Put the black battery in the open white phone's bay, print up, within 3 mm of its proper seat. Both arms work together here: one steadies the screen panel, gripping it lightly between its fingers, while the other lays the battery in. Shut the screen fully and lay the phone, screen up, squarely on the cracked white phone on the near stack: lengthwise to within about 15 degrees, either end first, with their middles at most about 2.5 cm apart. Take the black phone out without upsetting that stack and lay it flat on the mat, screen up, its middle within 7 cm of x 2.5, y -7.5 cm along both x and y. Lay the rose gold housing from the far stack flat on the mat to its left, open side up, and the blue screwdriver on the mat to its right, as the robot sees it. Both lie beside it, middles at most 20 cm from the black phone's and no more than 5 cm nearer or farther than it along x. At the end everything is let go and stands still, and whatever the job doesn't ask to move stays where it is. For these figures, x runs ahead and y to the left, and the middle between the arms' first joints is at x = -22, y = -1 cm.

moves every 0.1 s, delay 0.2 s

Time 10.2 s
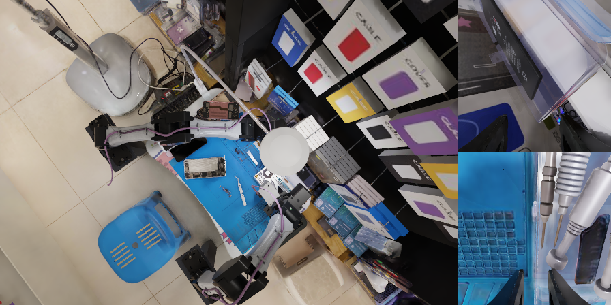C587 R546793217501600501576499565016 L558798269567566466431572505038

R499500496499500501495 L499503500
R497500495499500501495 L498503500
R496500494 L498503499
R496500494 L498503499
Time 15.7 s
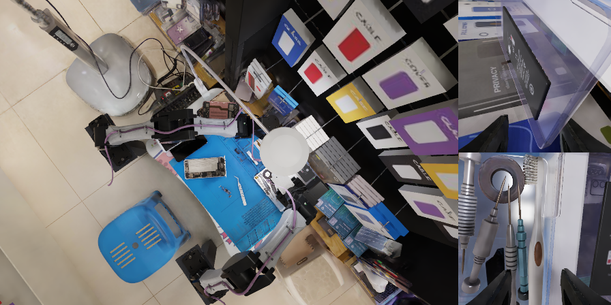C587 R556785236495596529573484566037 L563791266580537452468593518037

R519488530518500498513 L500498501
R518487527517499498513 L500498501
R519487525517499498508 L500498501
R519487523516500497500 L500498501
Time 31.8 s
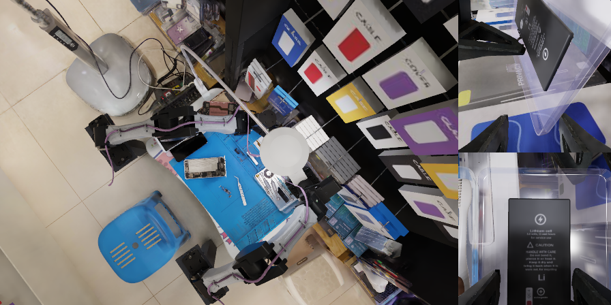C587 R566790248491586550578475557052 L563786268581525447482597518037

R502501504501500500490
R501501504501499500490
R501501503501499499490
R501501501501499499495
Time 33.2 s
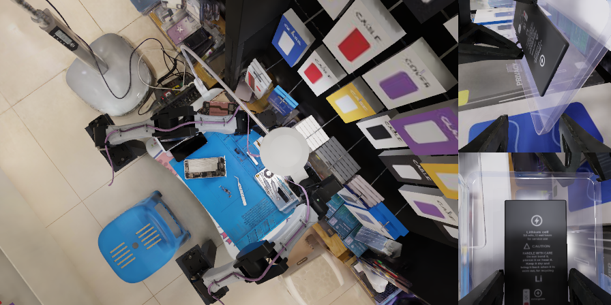C587 R567789249491585551579474556047 L563787268581526447481596518037

hold
R499501499
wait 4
R499501499
R499497498
R498492498
R496481494
R494470491
R490460484500502501500
R487449478500504501500
R485448469501512501500 L498510499500497509500
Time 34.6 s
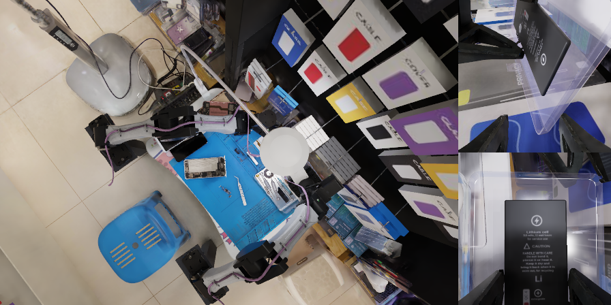C587 R566789249491585551578475557047 L563786268581525447482597518037

R487451463503519500500 L496519498501494518500
R490461465503522500500 L495524498501492522500
R497469473504521500500 L495526497501491524500
R502473482504520498500 L495527497501491524500
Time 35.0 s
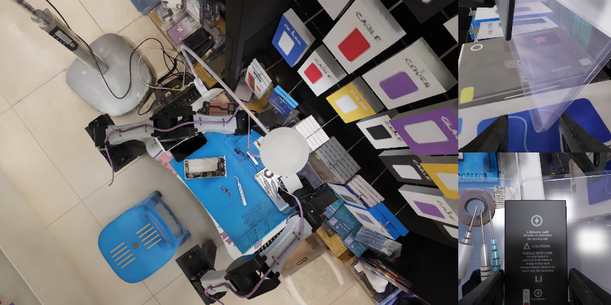C587 R558782238491586550584479551047 L563785268582528450478596519037

R501475483504519498500 L494528498501490525500
R496474478504523499500 L492529499501490526500
R492471474505526499500 L491529500500490527500
R486472476505530499500 L489530500499491527500
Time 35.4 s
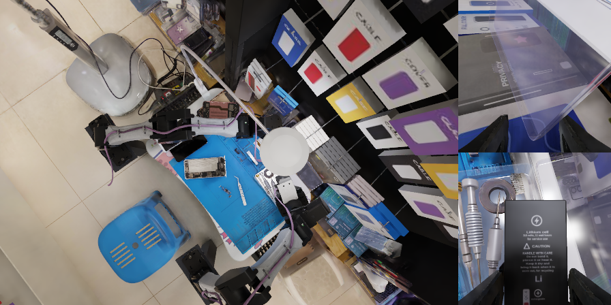C587 R554781231497586551591482536047 L563788267579542456462591518037

R484474480505531499500 L488533501499490527500
R480477490505533499500 L487536504498490524500
R476481497505533499500 L487542506497489522500
R471483503505533499500 L481544513497491518500
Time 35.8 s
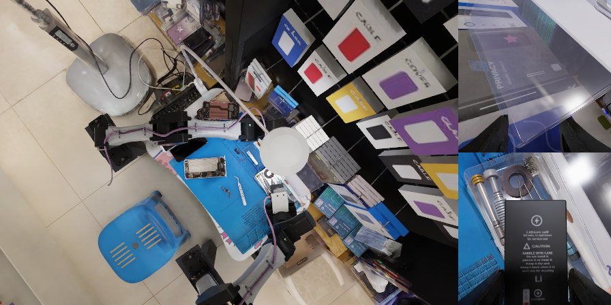C587 R546780221507586550598484513047 L563786266574555461446583516037

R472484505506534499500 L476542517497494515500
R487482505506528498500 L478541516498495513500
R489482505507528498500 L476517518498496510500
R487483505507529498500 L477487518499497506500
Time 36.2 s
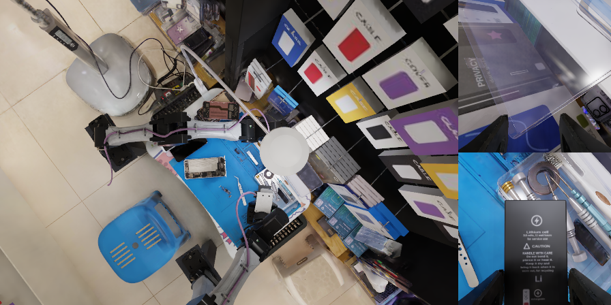C587 R532781221517587546599487489046 L559792267569563465437577512037

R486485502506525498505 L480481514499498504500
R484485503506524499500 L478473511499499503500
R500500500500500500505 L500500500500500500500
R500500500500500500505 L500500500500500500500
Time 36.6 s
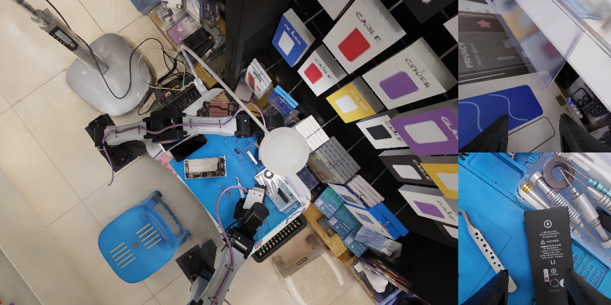C587 R524781222524587543595488471039 L554787272569564467435576510037

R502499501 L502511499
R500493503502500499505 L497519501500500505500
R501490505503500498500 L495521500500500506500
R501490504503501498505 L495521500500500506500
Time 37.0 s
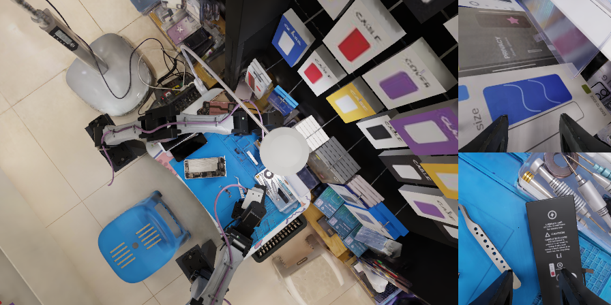C587 R523784221524588540594489469033 L556779273573560467440579510037

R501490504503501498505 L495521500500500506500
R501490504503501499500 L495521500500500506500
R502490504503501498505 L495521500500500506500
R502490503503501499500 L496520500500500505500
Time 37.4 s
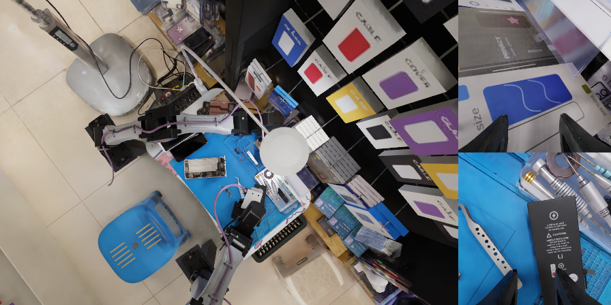C587 R523784221524588541595489470026 L556779273573560467440579510037

R502491503502501499505 L496519500500500505500
R502493502502501499505 L497517500500500504500
R502496502 L498512500
R502497502500501500505 L500504501
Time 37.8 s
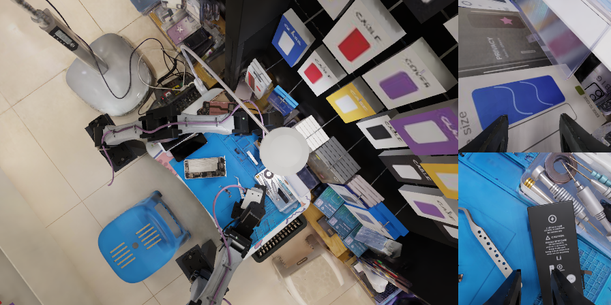C587 R523782221524587542594488469020 L555782273571562467437577510037

R502498501 L501497501
R501498501500500500505 L502496500
R500500500500500500505 L501497500
L501497500
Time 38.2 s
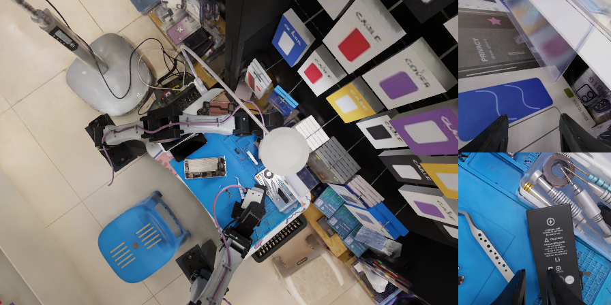C587 R523781222525587543594488469014 L554785272570564467436576510037

R500501499499500500505 L501497501
L501497500
R500501499500500500505 L501497500
R500500500500500500505 L501497500
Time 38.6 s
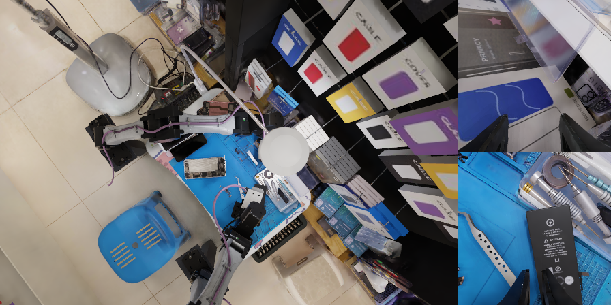C587 R523781222525587543594488469008 L554785273570564467436576510037

L501497500
R500500500500500500505 L501497500
L501497500
R500500500500500500505 L501497500
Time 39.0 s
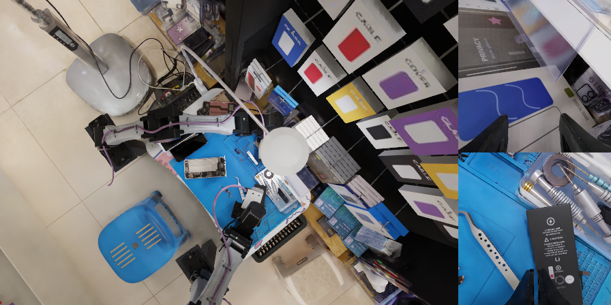C587 R523781222525587543594489469002 L554785273570564467436576510037

L501498500
L500498500
R504505500503496496528 L500498500
R508509500507493493528
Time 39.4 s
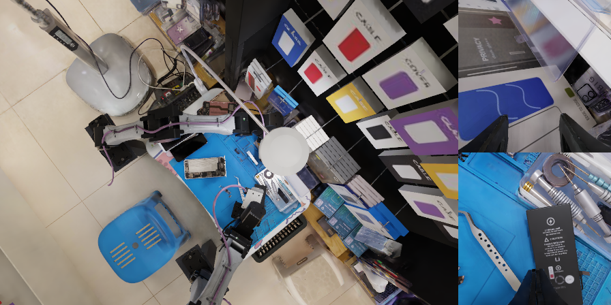C587 R523781222525587543594489469000 L554785273570563467436576510037

R511513499509491491540
R511512499509490491529
R511506504510490491518
R507502507509492492500
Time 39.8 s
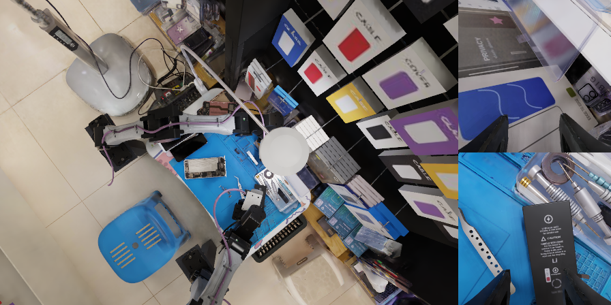C587 R525785220527584546595485472044 L555784273570563467436576510037

R505504506508492494500
R505507504507492494500
R506510501506492494500
R505512500506492494500
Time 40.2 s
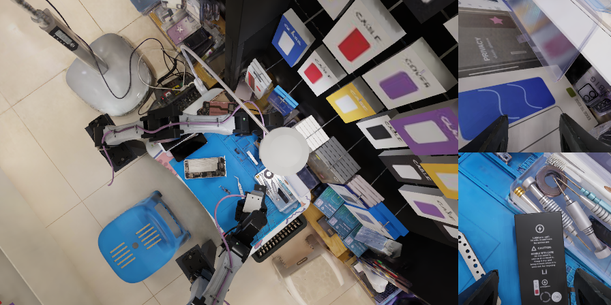C587 R527785222530578555595480477055 L555784273570563467436576510037

R503509501505493496500
R501505502504495497500
R499503502503496498500
R498504500501497500500
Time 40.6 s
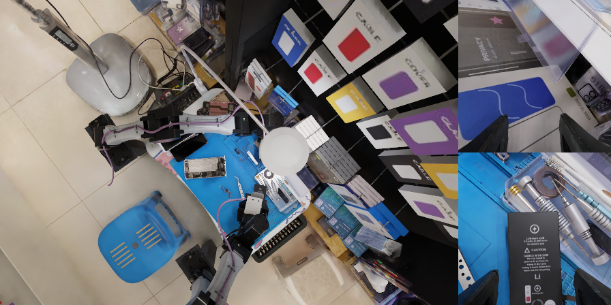C587 R529787221531574559595476480055 L555784273570563467436576510037

R497506498
R497507497 L500498500
R497507497 L501498500
R498506497 L501498500
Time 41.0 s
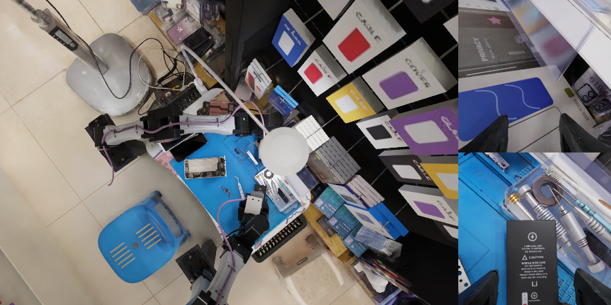C587 R529786222531573562595475481055 L554785273570563467436576510037

R499503499 L500498500
L501498500
L500498500
L501498500
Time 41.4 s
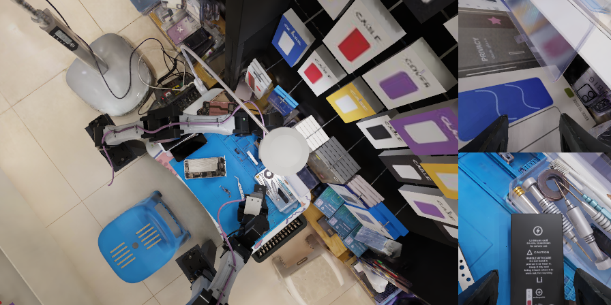C587 R529788222529573561596476483055 L554785273570563467436576510037

L500498500
L500498500
L501498500
L500498500
L500498500
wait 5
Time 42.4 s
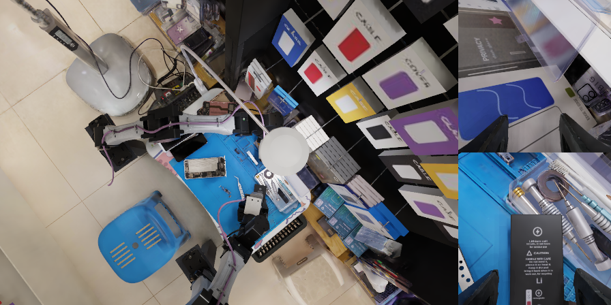C587 R529788222529573562596476483055 L554784273570563467436576510037

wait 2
R500504498499501499500
R501507497497501499500
R501510496496501499500
R502507497497501499500
R502506498
R503506499498501498500
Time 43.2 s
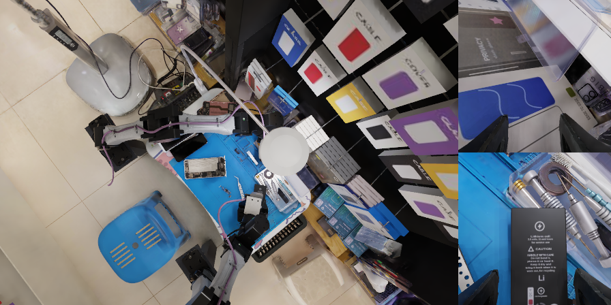C587 R529790221529575560596477483055 L554784273570563467436576510037

R503505499
R503506499
R504505500
R503503500
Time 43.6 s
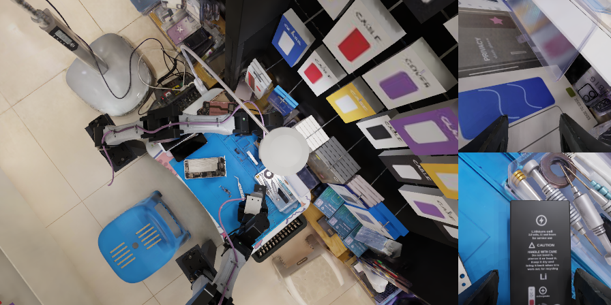C587 R529792221529576558596477483055 L554784273570563467436576510037

R502502500
R502499499
R502500499
R502500499
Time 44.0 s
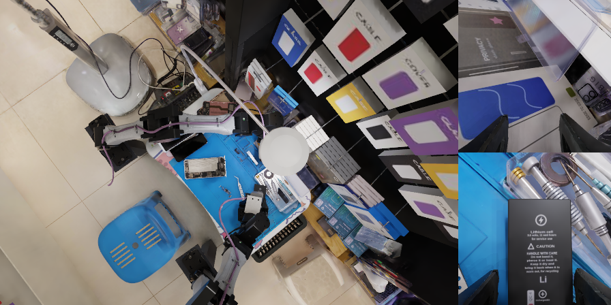C587 R529793221529576558596476483055 L554784273570563467436576510037

R502500499
hold
hold
hold
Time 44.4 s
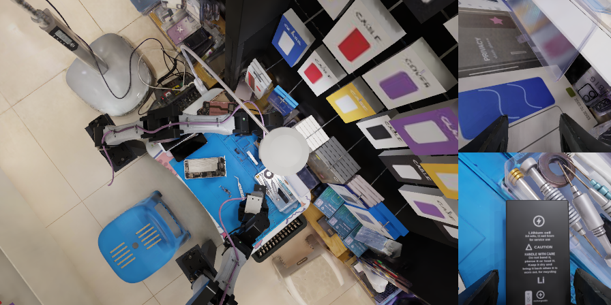C587 R530793221530576558595476483055 L554784273570563467436576510037

hold
hold
hold
hold
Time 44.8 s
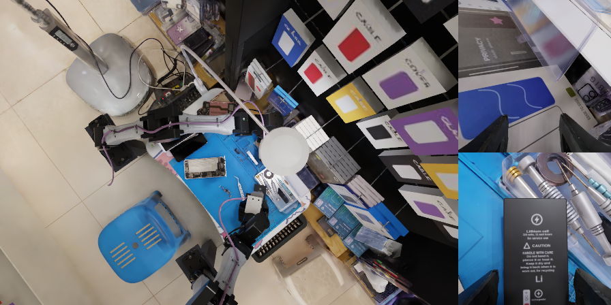C587 R530793221531576558595475482055 L554784273570563467436576510037

R499500500500500500495
R499500500500500500495
R499500500500500500490
R500500500500500500490
R500500500501500500490
R500500500501500500490
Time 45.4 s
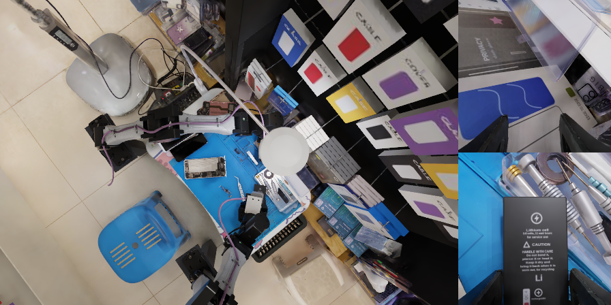C587 R530794220531576557595475482047 L554784273570563467436576510037

R500500501500500500495
R499500501500500501495
R499500500500500501495
R500500500500500501505
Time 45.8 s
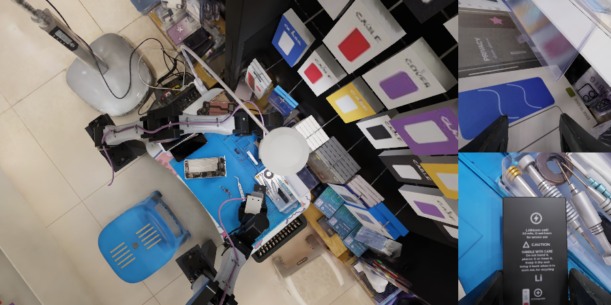C587 R530793220531575558595474482047 L554784273570563467436576510037

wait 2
R499494500 L491489504
R498488499 L481479507
R498487499 L481475507
R490480498501506501500 L479469509499500500500
R483475498502512502500 L474472510498500503500
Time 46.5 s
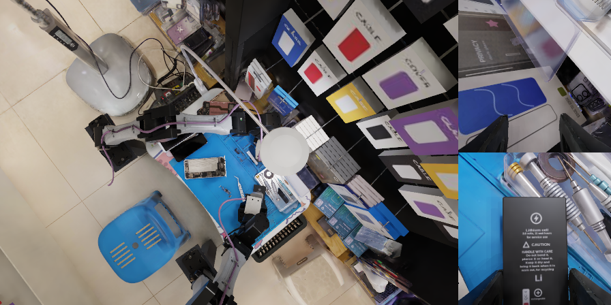C587 R529793220530577557595475483047 L550782272569565467435575510037

R485477498503513502500 L474487507498501505500
R480483494502518504500 L468492504497501510500
R477492489499523506500 L463494501496501514500
R478496489499520505500 L465499500496501514500
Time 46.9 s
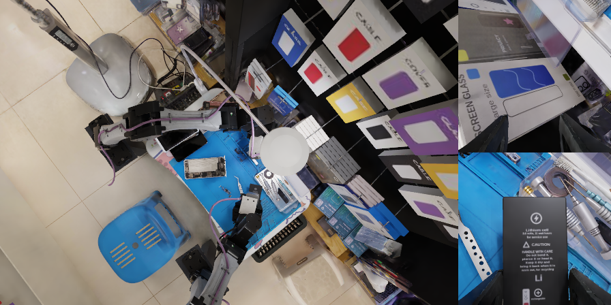C587 R524786221533575558594477476047 L544771275570564468435575508037

R478496492500523505500 L462495500495501515500
R479499492500526505500 L458494501494500516500
R481499494500523503500 L462499500495500515500
R482496497502525503500 L459497500494500516500
